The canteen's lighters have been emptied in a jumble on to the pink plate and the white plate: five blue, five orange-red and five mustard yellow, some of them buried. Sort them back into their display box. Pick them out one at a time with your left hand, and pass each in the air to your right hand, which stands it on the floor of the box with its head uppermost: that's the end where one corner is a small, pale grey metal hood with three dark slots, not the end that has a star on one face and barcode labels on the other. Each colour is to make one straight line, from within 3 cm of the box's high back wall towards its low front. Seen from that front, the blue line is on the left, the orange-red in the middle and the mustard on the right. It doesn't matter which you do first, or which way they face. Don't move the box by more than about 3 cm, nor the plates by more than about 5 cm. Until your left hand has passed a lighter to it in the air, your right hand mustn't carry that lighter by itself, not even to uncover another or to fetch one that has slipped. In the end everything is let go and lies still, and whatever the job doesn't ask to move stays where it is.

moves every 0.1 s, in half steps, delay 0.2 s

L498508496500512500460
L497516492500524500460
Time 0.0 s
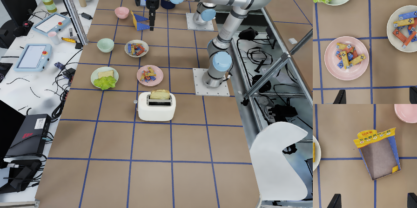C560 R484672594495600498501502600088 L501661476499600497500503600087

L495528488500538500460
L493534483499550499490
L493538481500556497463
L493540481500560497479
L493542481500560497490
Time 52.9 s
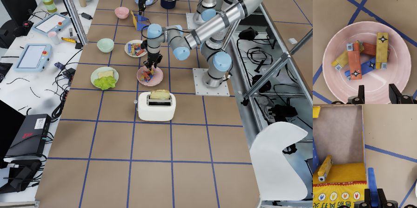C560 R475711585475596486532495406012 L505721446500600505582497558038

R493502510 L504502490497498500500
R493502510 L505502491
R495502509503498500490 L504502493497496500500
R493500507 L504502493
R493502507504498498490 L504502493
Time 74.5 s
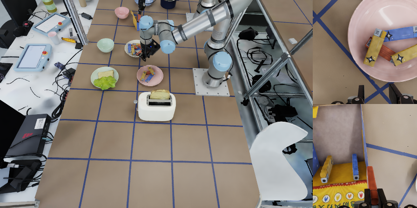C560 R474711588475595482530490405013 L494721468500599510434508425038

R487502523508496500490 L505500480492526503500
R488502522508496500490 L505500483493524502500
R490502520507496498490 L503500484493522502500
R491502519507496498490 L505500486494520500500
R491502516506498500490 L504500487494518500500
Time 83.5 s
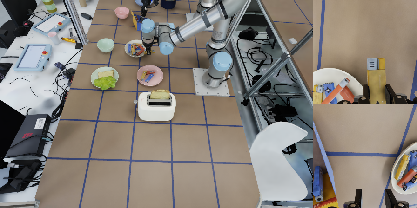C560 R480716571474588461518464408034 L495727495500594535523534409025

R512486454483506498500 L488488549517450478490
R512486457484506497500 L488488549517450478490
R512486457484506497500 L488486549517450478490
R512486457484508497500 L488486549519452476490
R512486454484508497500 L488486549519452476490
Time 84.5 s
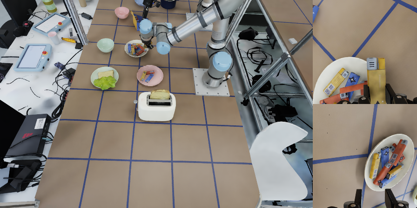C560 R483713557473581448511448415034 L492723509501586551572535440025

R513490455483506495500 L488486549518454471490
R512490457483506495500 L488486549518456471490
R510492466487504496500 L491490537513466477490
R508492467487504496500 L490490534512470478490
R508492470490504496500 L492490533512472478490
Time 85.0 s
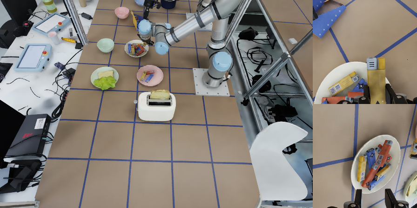C560 R485711551474577442507441419034 L491721516500581558588528461025

R508492473490504496500 L492490530510474480490
R508494473490504496500 L492490530512474481490
R507494474490502496500 L493492529512476481490
R506494476491502498500 L493492529510476482490
R506494478491502498500 L493492526509478484490
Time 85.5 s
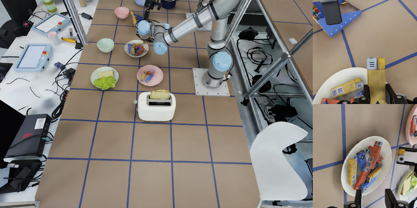C560 R486710547474574438505437422034 L490720520501578562594521473025

R506496478491502498500 L493492523508480485490
R506496481494502497500 L494494522508482485490
R505496483494502497500 L494494519506484487490
R505496483494502497500 L495494517506486487490
R505496486494502497500 L497494516505488488490
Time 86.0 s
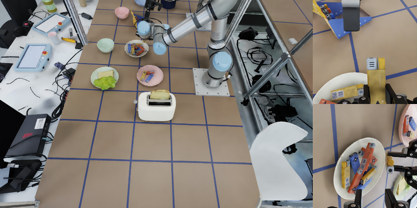C560 R487709544474572436503434425034 L489719524500575566598513485025

R504498487494502497500 L497494516507488490490
R504498490 L496496513505490491490
R504498490 L496496513504492493490
R504498490 L496496510504492493490
R502498491496502499500 L496496510503494494490
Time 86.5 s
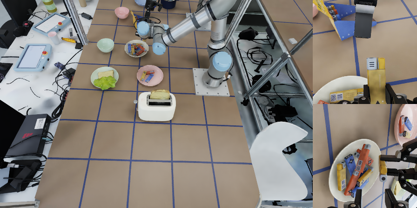C560 R487709542474571434502432427034 L488719526500573568599508491025

R502498491 L498496509503494494490
R502498491 L498496509503494494490
R502498491 L498496509503494494490
R502498491 L498496509504492493490
R502500491496500499500 L496496510504492493490
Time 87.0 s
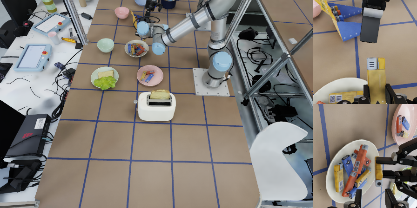C560 R487708541474570433501431428034 L488718527500573569600505494025

R504500493 L496498510505492494490
R502498491 L496498510504494496490
R504498493 L496498510504494496490
R503498494497502497500 L498498509503494494490
R503500494 L500498506
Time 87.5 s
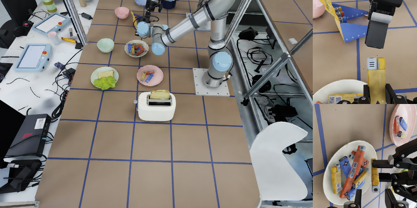C560 R488708540474569432501430429034 L487718528500571570600501498025

L499498504
hold
hold
hold
hold
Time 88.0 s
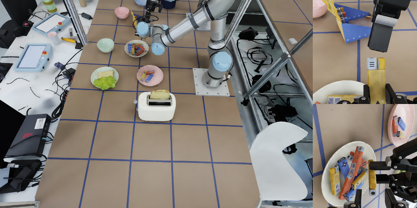C560 R488708539474568432500429429034 L487718529500571571600500500025

R500506494499500501496
R501510490
R499518483497500500500
R500522479
R500526473
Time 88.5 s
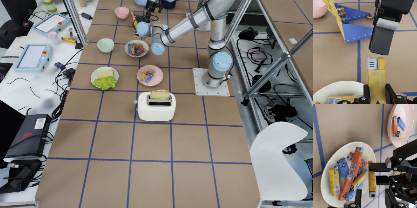C560 R488709538474568431500429430030 L487718529500571571600499500025

R501528472
R499522477497498500494
R498516485499500501494
R498508490499500501489
R497504494499500501489
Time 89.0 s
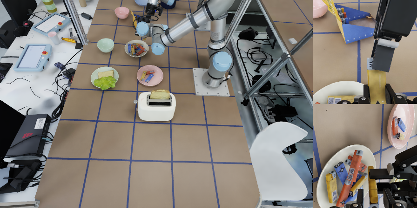C560 R488713535475567430500428431028 L487718529500571571600499500025

R500502497500500500475
R499502499500500500476
R500500500500500500480
R500500500500500500481
R500500500500500500488 L500500500500500500514
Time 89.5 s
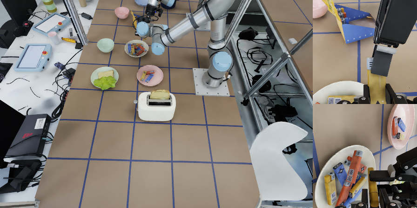C560 R488713534474567430500428431012 L487718529500571571600500500025

R500500500500500500488 L500500500500500500513
R500500500500500500488 L500500500500500500513
L500500500500500500513
L500500500500500500512
hold
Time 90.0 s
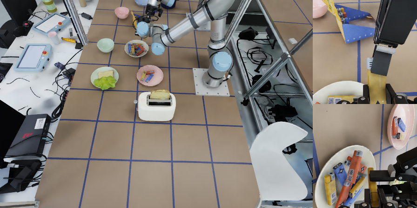C560 R488713534474567430500428431012 L487718529500571571600500500038

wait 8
R499500510 L501500490
R498500520 L500500482
R499500531504498501490 L503500470498494496500
R498498541506498503490 L502500462497488489500
R497498545509498502490 L505500456492478479500
R495498550512496505490 L506502454487470472500
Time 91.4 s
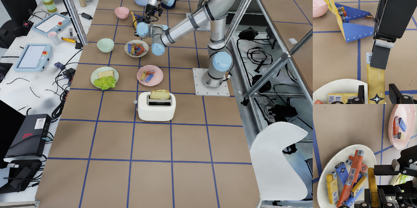C560 R488713537474567431500428430012 L487718526500571570600498502038

R494500551514496505490 L509502451487464467500
R493500550514496505490 L510502453484460464500
R491500551516496506490 L512502451484458464500
R490498550517496505490 L512502451484458464500
R489498552517496505490 L513502453484456464500
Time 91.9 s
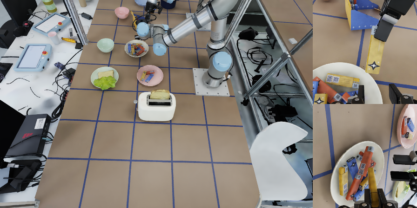C560 R487714544474571435504433425012 L488718519500576565596482521038

R487496550517496505490 L513504453484454464500
R487496550517496505490 L513504453484454464500
R487496550516494506490 L513504453485454465500
R489496552516494506490 L514504451484452467500
R489496552517494505490 L514502451484452467500
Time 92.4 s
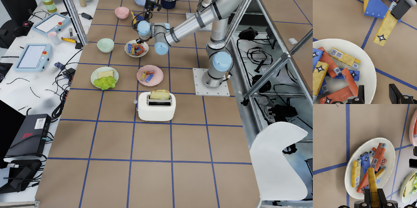C560 R485713551474576441507440420012 L490719512500581559584468544038

R489496552517494505490 L514502451483452468500
R489496552517494505490 L513502453483450468500
R489498552516494503490 L512502451484450470500
R489498552516494503490 L512504451484450470500
R487498550516494503490 L512504451484450472500
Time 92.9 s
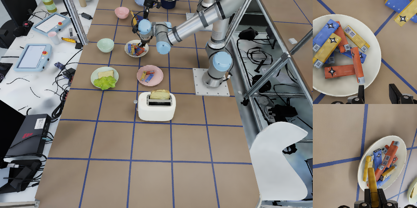C560 R484713559474580447511448416012 L492719505500586552564460566038

R488496549516496503490 L513504453484450472500
R488496549517494505490 L514504451484448472500
R490496550517494505490 L514502451484448472500
R489496552517494505490 L514502451485448475500
R489496552516494503490 L513502453485448475500
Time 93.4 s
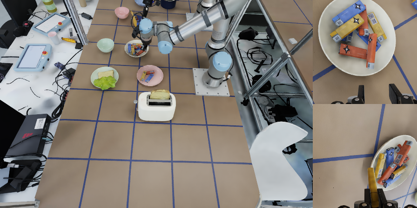C560 R482713565474584452514454412012 L493720499500589545541459581038

R489496552516494503490 L513502453483446477500
R489496552517494502490 L513504453483446477500
R489496552517494502490 L513504453485446478500
R489496552517494502490 L514504451483446480500
R489496552517494502490 L514502451483446480500
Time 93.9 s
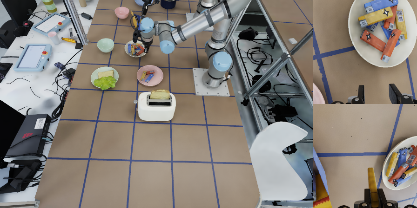C560 R481713572474587459518462409012 L495720492500593538512463592038

R489496552516494503490 L514502451485446481500
R489496552516494503490 L513502453484444482500
R489496552516494503490 L513502453484444482500
R489496552517494502490 L512502451485444484500
R489496552517494502490 L512502451484444485500
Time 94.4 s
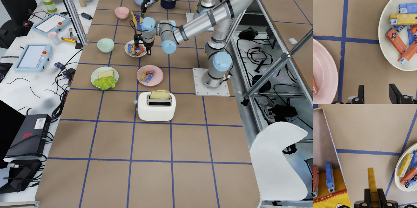C560 R479712580474590465521470407012 L497721485500595530482471594038

R489496552517492502490 L512504451484444485500
R489496552517492502490 L514504451484444485500
R489496552517492502490 L514504451484442488500
R490496550517492502490 L514502451484442488500
R490496550517494502490 L513502453485442489500
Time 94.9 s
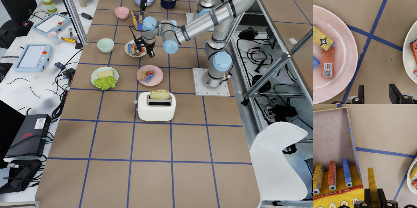C560 R477712588474593473526479406012 L499722477500598521451482585038

R488496549516494501490 L512502454484444491500
R492496539513496501490 L509502463487456494500
R491498537511496499490 L510502466488460495500
R492498536511496499490 L508502467488462495500
R492498533511496499490 L508500470490464496500
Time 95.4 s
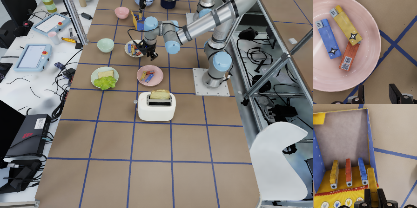C560 R476712594474594479529487405012 L500722471500599514430490570038

R493500532511496499490 L508500470490464496500
R493500532510496501490 L507500471491466498500
R494500530508496500490 L507500471491468498500
R494500527508496500490 L506502476491470498500
R496500526507496498490 L506502476493474499500
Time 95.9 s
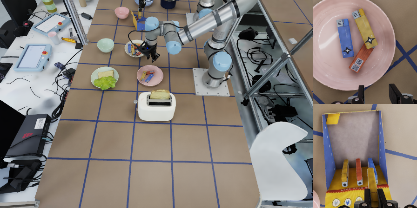C560 R475711598475595484531492405012 L501722466500600509418495557038

R496500523507496498490 L506502478493476499500
R495500520506496500490 L506500481493478499500
R497500519506498500490 L505500483494480497500
R497500519 L503500484496480499500
R497500516506498500490 L505500486496482499500
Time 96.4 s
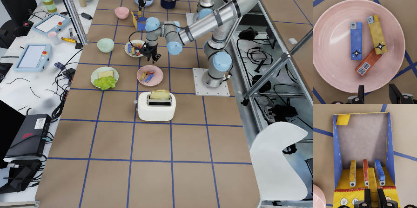C560 R474711601475596486533495406012 L502722463500600505412497547038

R498500514 L504500487496486499500
R498500514 L505500488496486499500
R498500511 L504500490497488500500
R498500511503498500490 L504500490497488500500
R498500511 L504500490497490500500
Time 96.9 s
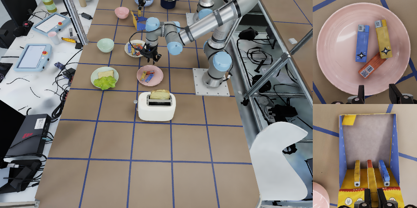C560 R474711603475596488533497406012 L503723462500600503408499540038

R498500511 L502500491497490500500
R498500511503498500490 L502500491497490500500
R498500511 L502500491497490500500
R498500511504500498490 L502500491497490500500
R498500511 L504500490497490500500
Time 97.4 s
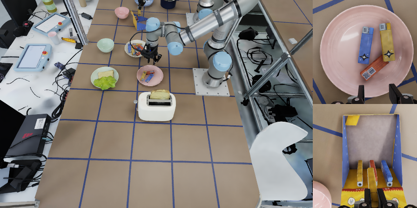C560 R474711605476596489534498406012 L503723461500600502406499535038

R498500511504500498490 L504500490497490500500
R499500510 L504500490497490500500
R498500509 L502500491497490500500
R499502507 L501500493497492500500
R500502506 L501500496
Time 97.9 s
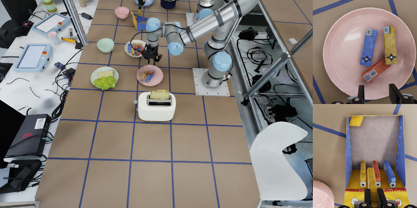C560 R473711606476597490534499406012 L503723459500600501405500531038

R499502504
hold
hold
hold
hold
